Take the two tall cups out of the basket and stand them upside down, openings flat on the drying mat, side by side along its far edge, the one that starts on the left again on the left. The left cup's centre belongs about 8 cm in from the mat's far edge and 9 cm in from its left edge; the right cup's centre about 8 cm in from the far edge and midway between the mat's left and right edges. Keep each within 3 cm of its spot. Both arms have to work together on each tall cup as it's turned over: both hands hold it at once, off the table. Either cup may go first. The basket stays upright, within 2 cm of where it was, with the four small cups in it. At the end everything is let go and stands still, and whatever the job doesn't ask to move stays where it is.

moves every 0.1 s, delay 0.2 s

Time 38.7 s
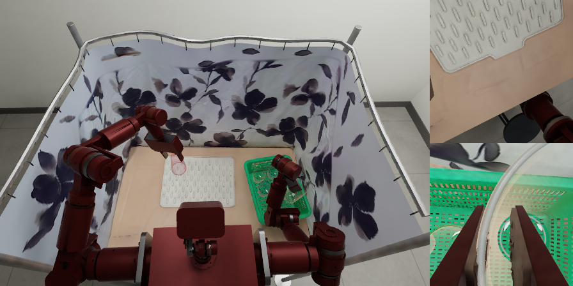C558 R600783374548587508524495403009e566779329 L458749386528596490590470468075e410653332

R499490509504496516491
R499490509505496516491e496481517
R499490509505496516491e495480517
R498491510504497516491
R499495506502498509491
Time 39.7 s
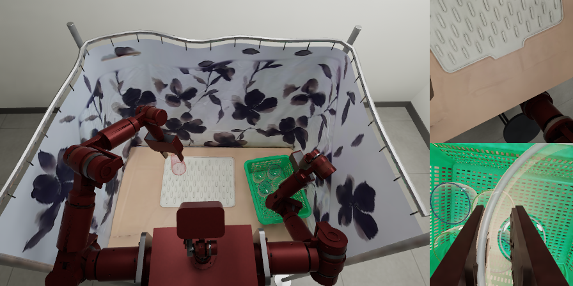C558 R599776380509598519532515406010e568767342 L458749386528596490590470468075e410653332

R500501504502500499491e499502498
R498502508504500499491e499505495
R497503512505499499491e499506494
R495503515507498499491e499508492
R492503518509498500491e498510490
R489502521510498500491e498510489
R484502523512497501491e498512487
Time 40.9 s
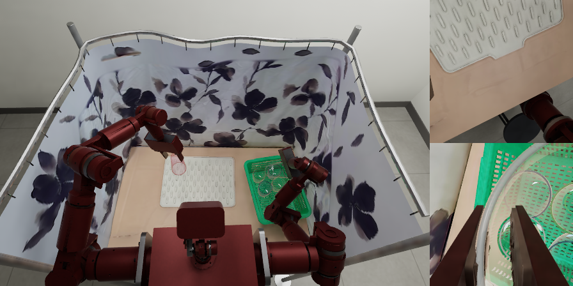C558 R585777399500586550534547419010e566776331 L458749386528596490590470468075e410653332

R452488514514496516491e497513480
R449485509512495519491e498512480
R446482504511495521491e498511479
R445479498510495523491e497511477
R447476492508495525491e497510477
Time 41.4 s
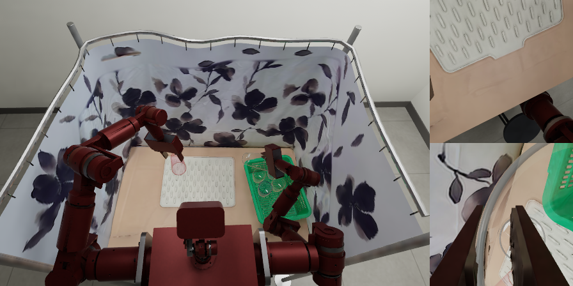C558 R559771405471567569519574436010e565783321 L458749386528596490590470468075e410653332

R450473488506495527491e497509478
R454471484504494527491e497508479
R459469480502494527491e498507481
R464469478500494527491e498506481
R470469477499493525491e498505482
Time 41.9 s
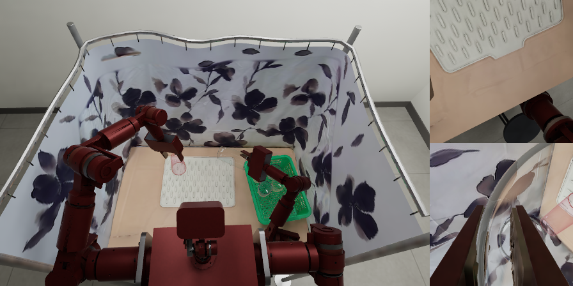C558 R532756398438536570484581444010e564788309 L458749386528596490590470468075e410653332

R476470478498493524491e498504484
R481472479497494522491e498504484
R486475480497495519491e498503486
R490478483497495516491e499503488
R493483487497496513491e499502491
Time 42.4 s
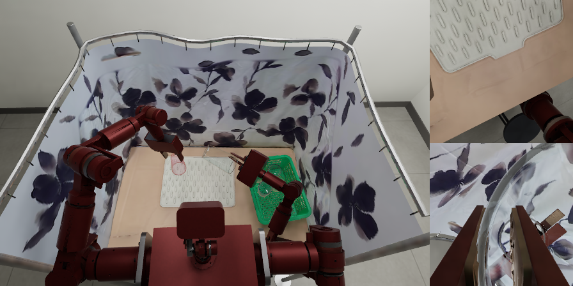C558 R519739386420507560457564436010e564791300 L458749386528596490590470468075e410653332

R496488491498498510491e499502492
R498493495499499506491e500501495
R499497498e500500500
hold
hold
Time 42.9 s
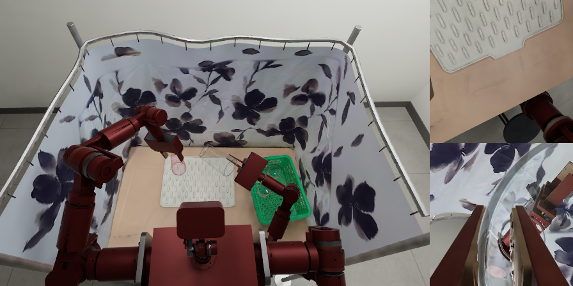C558 R516732380417494556450552431010e564792296 L458749386528596490590470468075e410653332

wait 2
L503498498499500498500e499500500
L513493494496499493500e496502503
L526486490492499486500e494505506
L535477489489499480500e492507509
L540467489488499476500e490509510
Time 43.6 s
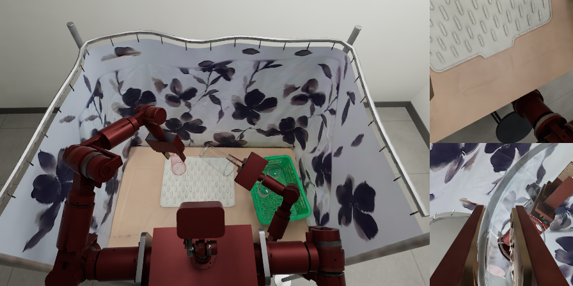C558 R516732380417494556450552431010e564792296 L462747384535593486587462470075e409653333

L540460492489499475500e489509510
L535455496491500475500e490509509
L528455499493500476500e491508508
L519463501494500481500e493507506
L510477501497500489500e496504504
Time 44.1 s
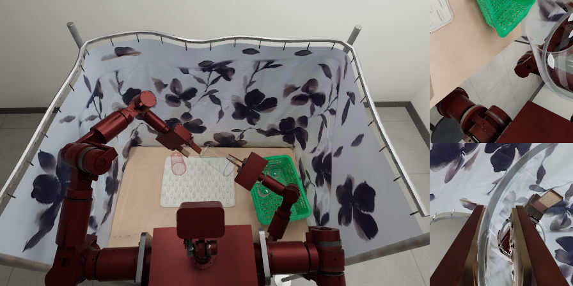C558 R516732380417494556449552431010e564792296 L483726381572563472560423480075e404658338

L504491501499500496500e498501501
L500498501
hold
hold
hold
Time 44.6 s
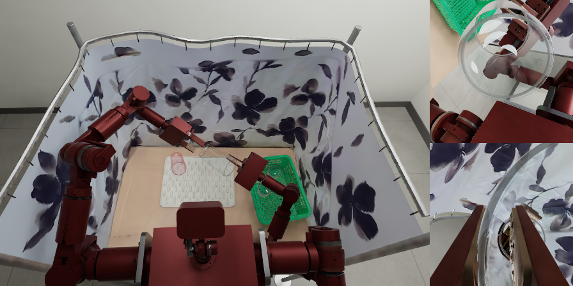C558 R516732380417494556449552431010e564792296 L486718381580552470549414483075e403659339

L512507496e506500499
L533520487501499501500e518501499
L535523485e520501498
L516511493e510502500
L503502499
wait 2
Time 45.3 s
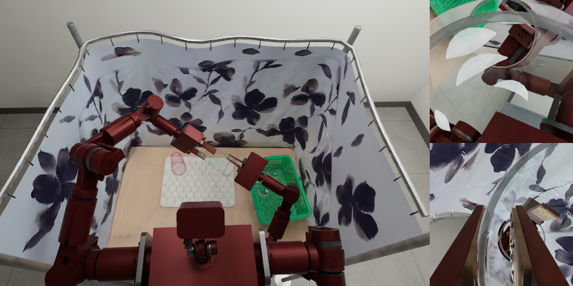C558 R516732380417494556449552431010e564792296 L497725377580552471549415483075e408660339

hold
L500500500500500500480
L500500500500500500480
L500500500500500500487
L500500500500500500487
L500500500500500500487
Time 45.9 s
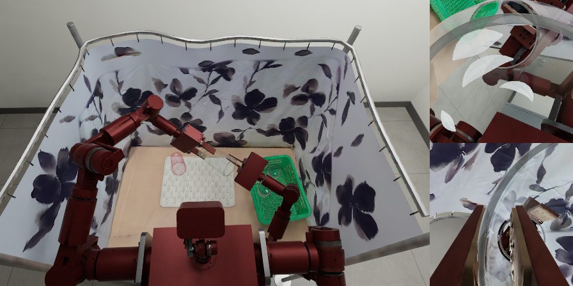C558 R516732380417494556449552431010e564792296 L497725377580552471550415483069e408660339

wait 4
R501500500500500500540
R501501500500500500540
R500500500500500500540e512503502
R500500500500500500525e512503503
R501501500500500499508
hold
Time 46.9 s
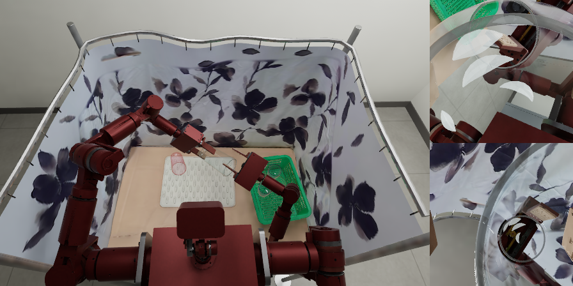C558 R516732380417494556449552431069e566792296 L497725377580553471550415483069e408660339

hold
hold
L487490506e493498500
L462474516e479495500
L457472517e477495499
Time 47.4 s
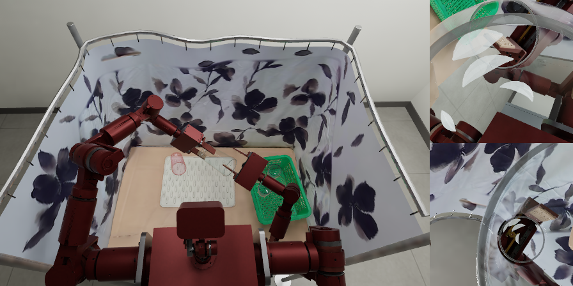C558 R516732380417494556450552431073e566793296 L496724378580552471549415483069e408660339

L479487508e489498499
L497497501
hold
hold
hold
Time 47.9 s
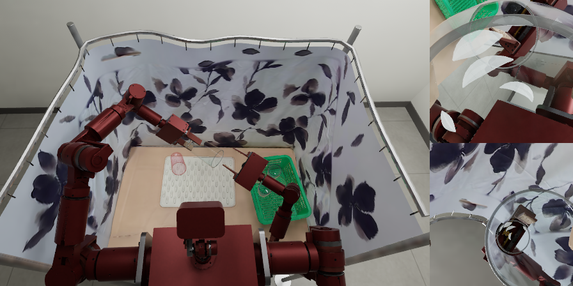C558 R516732380417495556450552431073e567793296 L484716382580552471549415483069e401659339

L500505500500500502490e501501500
L499519499500500507490e505501500
L498535498501500513490e511501500
L495548498503499518490e515501499
L492554499505499521490e517502499
L489555501507500522490e520503499
L488553503509501522490e522504499
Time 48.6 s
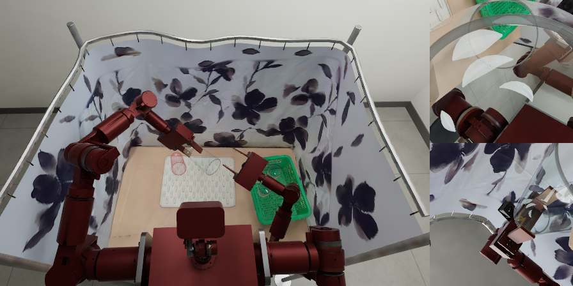C558 R516732380417495556450552431073e567793296 L482733382567570473568429482069e406659339

L487547505510502520490e521505498
L488539506510503517490e519505498
L491531506509503514490e517505498
L494521505507503510490e513504498
L497511504504502506490e507502499
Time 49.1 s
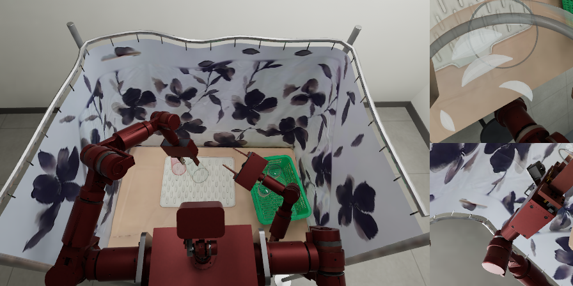C558 R516732380417495556450552431073e567793296 L475758384535593485588462472069e416661338

L499504502e502501500
hold
hold
hold
hold
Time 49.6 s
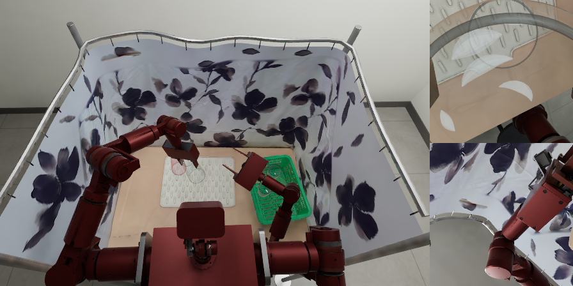C558 R516732380417495556450552431073e566792297 L474763385527596489590471468069e420662338

R496501501499499500500e500499503
R486505503494496500500e498498510
R475511505489493499500e496495518
R465516506485492498500e494492525
R458519505481491496500e493489530
R457522504479491493500e492486535
R458525504478493490500e492483536
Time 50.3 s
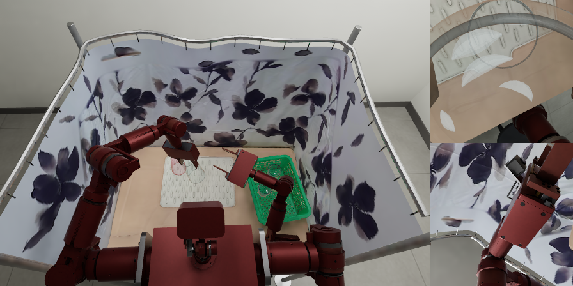C558 R503738381412507547459537417073e565790305 L474763385527596489590471468069e420662338

R463527503479496488500e493481535
R470526503480499486500e493481532
R478524503483502486500e493480529
R486520503487503488500e495484523
R492516503490503490500e497487517
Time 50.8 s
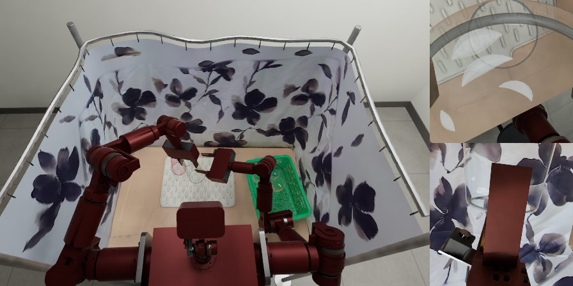C558 R484752382415543530470508405073e560781322 L474763385527596489590471468069e420662338

R496509502495502494500e498492510
R499503501e499497503
hold
hold
hold
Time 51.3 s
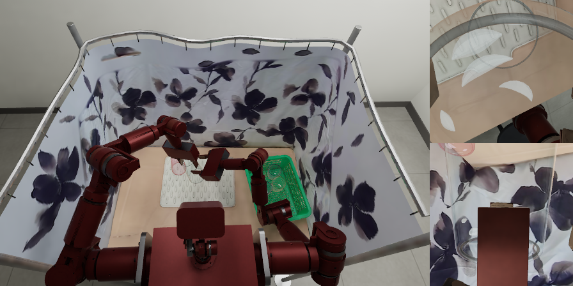C558 R480758383422556527468501405073e558776329 L474763385527596489590471468069e420662338

hold
R490503504e495498500
R472511512e488495499
R470512513e488495499
R486506505e494497500
R497501501
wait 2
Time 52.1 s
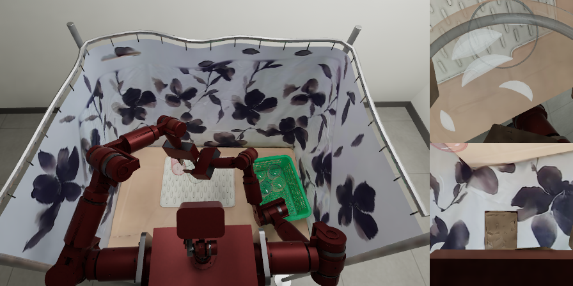C558 R471762386422557526468500405073e554775328 L474763385527596489590471468069e420662338

hold
R500500500500500500481
R500500500500500500481
R500500500500500500486
R500500500500500500486
R500500500500500500486
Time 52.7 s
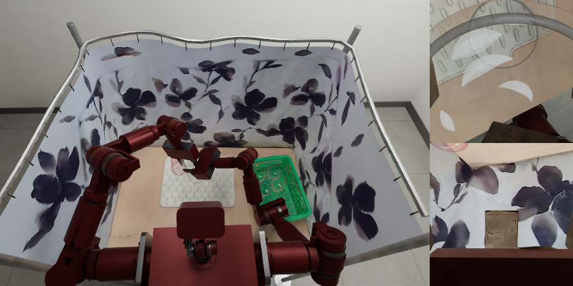C558 R471762386422557527468500405070e554775328 L474763385527596489590471468069e420662338

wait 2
L500500500500500500514
L500499500500500500506
hold
Re504500503 Le494500502
Re504500504 Le494500502
